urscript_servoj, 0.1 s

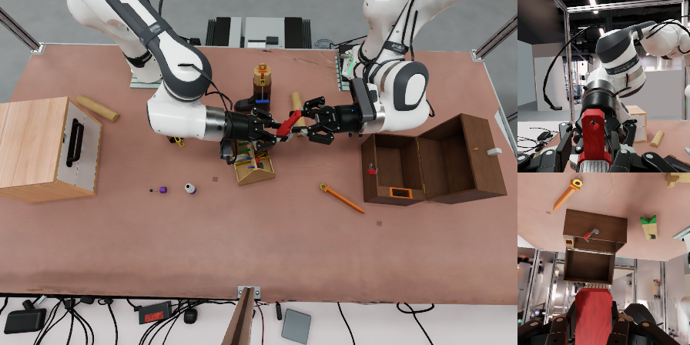R joints 24 27 19 -96 81 135 62, 510 96 348, -8 93 -35, -99 -11 -5, 39. L joints -5 5 -13 -129 -108 106 140, 509 123 403, 10 -99 4, -99 -10 -4, 46. Camera 836 32 936, -32 -1 -95, -2 100 0
servoj([0.4255, 0.4708, 0.3264, -1.6673, 1.4195, 2.3647, 1.0852]) # right
rq_move(144) # right
servoj([-0.0852, 0.0867, -0.2207, -2.2594, -1.8864, 1.8568, 2.4386]) # left
rq_move(122) # left

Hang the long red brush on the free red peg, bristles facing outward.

rq_move(255) # right
servoj([-0.0841, 0.0811, -0.2198, -2.2686, -1.8873, 1.8547, 2.4408]) # left
rq_move(124) # left
